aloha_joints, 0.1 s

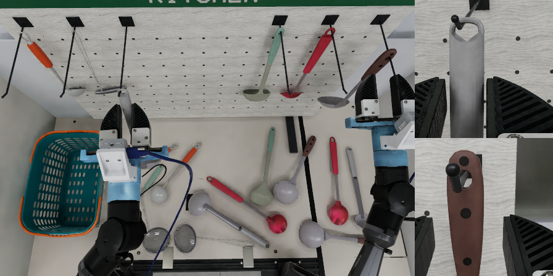R joints -27 78 -85 95 25 -89, 443 -389 513, 98 -3 19, -3 -100 0, 43. L joints -46 75 -92 73 50 -61, 384 159 510, 100 4 2, 4 -100 -4, 24. Camera 148 4 1021, 32 -2 -95, -2 -100 1
[-0.808, 1.311, -1.601, 1.275, 0.865, -1.073, 0.25, -0.475, 1.368, -1.477, 1.654, 0.435, -1.560, 0.45]

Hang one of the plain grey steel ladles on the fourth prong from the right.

[-0.793, 1.332, -1.627, 1.274, 0.869, -1.075, 0.00, -0.507, 1.336, -1.438, 1.658, 0.483, -1.563, 0.46]
